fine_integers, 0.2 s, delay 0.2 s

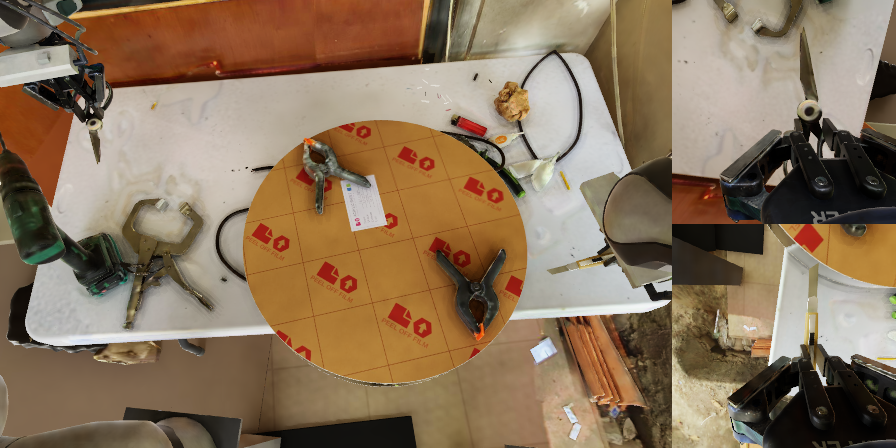R 348 -342 138, -1 0 -100, 95 32 -1, 15. L 571 557 139, -13 -3 -99, -30 96 1, 30. Camera 93 21 763, 41 8 -91, 9 -100 -5
34831,-34151,13823,-18331,-25440,74,1465,57071,55702,13882,4493,-29725,216,3009

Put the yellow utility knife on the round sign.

35027,-33949,13861,-18111,-25636,47,9,56827,55046,13961,4437,-29711,253,40
